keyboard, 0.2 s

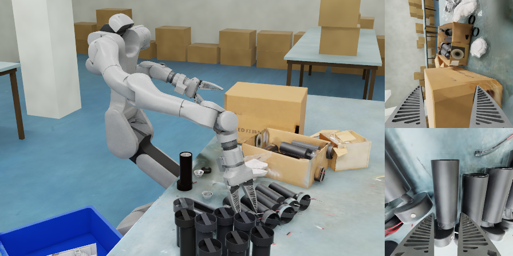R 191 806 1343, 26 95 -20, 87 -13 48, 56. L 119 612 2081, 87 37 -31, -34 93 15, 119. Camera 850, 0 34 94, 100 0 0

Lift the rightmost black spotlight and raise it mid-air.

R> x1 L> a8 r4 s12 k3 e2 x45
